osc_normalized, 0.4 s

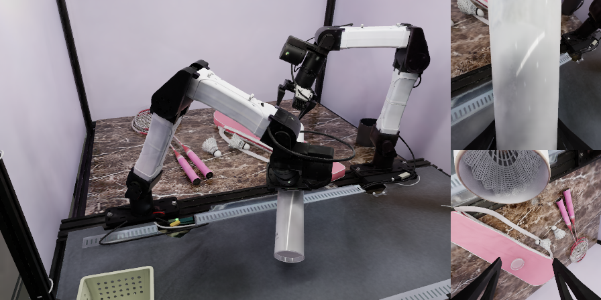R 113 -85 215, 4 37 -93, 39 85 36, 74. L -133 15 125, 52 -42 -74, -47 -87 17, 62. Camera -764 375 618, 84 -24 -49, -28 -96 0

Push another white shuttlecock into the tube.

[0.172, 0.093, -0.113, -0.001, 0.108, -0.432, -0.57, 0.000, 0.000, 0.000, 0.000, 0.000, 0.000, -0.17]
